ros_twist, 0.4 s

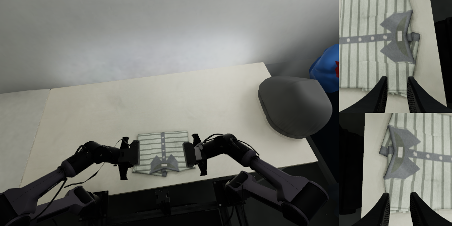R 124 -125 171, 9 50 -86, 99 7 15, 22. L 135 94 176, 11 -50 -86, -99 5 -16, 22. Camera -121 -36 968, 51 -3 -86, -8 -100 -2

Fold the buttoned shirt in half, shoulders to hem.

right_twist: {linear: {x: 0.012, y: -0.002, z: 0.016}, angular: {x: 0.00, y: -0.03, z: -0.02}}
right_gripper: {position: 0.021}
left_twist: {linear: {x: -0.001, y: 0.000, z: -0.004}, angular: {x: 0.00, y: 0.00, z: 0.00}}
left_gripper: {position: 0.022}
